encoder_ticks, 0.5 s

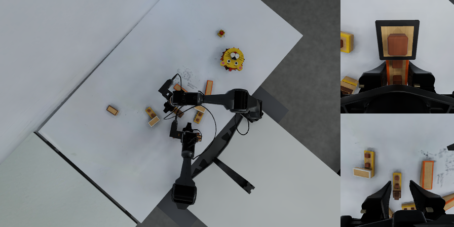R joints 36 115 -98 -2 68 38, 353 -34 79, 6 9 -99, 3 -100 -8, 46. L joints -57 100 -58 4 52 -89, 178 47 17, 0 0 -100, -52 86 0, 31. Camera 284 52 1340, 3 -3 -100, -75 -66 0
2463,3360,938,2029,2818,2478,46,1394,3188,1387,2090,2637,1033,31

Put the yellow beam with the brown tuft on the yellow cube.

2491,3407,901,2010,2842,2511,48,1394,3188,1387,2090,2637,1033,0
